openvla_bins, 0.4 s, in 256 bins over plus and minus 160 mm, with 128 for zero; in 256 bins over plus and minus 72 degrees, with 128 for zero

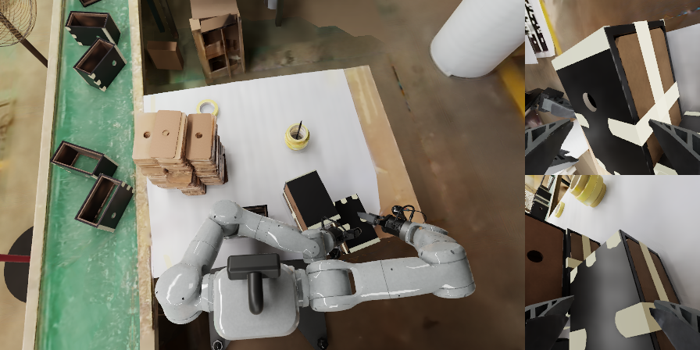R 417 168 1161, -65 -25 71, 69 19 70, 79. L 338 225 1144, 66 -5 75, -74 14 66, 77. Camera 1278, 0 -32 -95

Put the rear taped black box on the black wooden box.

125 127 125 128 128 128 255 132 125 123 128 128 128 249
